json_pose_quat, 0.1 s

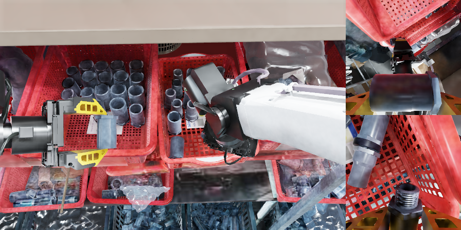R 356 -126 85, 37 -27 -89, -37 -92 13, 29. L 312 131 198, 28 -86 -43, 83 0 55, 56. Camera 50 14 616, 58 -2 -82, -3 -100 0
{"right": {"position": [0.356, -0.126, 0.085], "rotation": [0.104, 0.957, -0.170, 0.210], "gripper": 0.029}, "left": {"position": [0.312, 0.131, 0.198], "rotation": [0.510, 0.690, 0.489, -0.155], "gripper": 0.056}}

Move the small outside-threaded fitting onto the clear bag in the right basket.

{"right": {"position": [0.349, -0.132, 0.132], "rotation": [0.065, 0.941, -0.115, 0.312], "gripper": 0.022}, "left": {"rotation": [0.511, 0.690, 0.489, -0.155], "gripper": 0.045}}
